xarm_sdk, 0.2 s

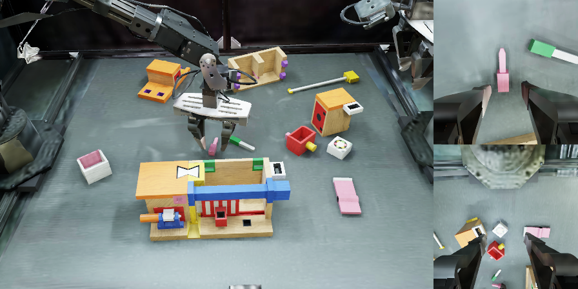R -4 -313 208, 0 0 -100, -100 1 0, 49. L 16 36 23, 0 -1 -100, -26 -96 1, 33. Camera -562 8 586, 72 3 -70, 1 -100 -3
right.set_servo_cartesian([-4.1, -312.6, 208.5, -179.9, 0.3, -90.7])
right.set_gripper_position(685)
left.set_servo_cartesian([15.8, 36.3, 23.5, 179.1, -0.1, -15.3])
left.set_gripper_position(462)

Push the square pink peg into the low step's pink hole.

right.set_servo_cartesian([-4.0, -312.8, 208.3, -179.8, 0.3, -90.8])
right.set_gripper_position(692)
left.set_servo_cartesian([15.8, 38.1, 16.8, 180.0, 0.1, -14.9])
left.set_gripper_position(468)
